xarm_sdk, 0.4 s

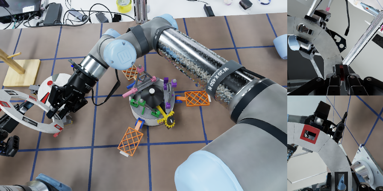R 372 287 256, -69 66 -30, 8 -34 -94, 34. L 410 373 272, 64 -76 13, 68 48 -55, 9. Camera 171 -8 803, 42 2 -91, -4 -100 -4
right.set_servo_cartesian([371.9, 287.2, 255.6, -107.6, 10.8, 43.1])
right.set_gripper_position(335)
left.set_servo_cartesian([410.2, 372.7, 272.3, -77.0, 55.5, -129.2])
left.set_gripper_position(87)

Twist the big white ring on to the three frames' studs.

right.set_servo_cartesian([370.8, 287.3, 256.6, -107.6, 10.8, 43.5])
right.set_gripper_position(0)
left.set_servo_cartesian([410.2, 372.8, 272.5, -77.0, 55.4, -129.2])
left.set_gripper_position(0)
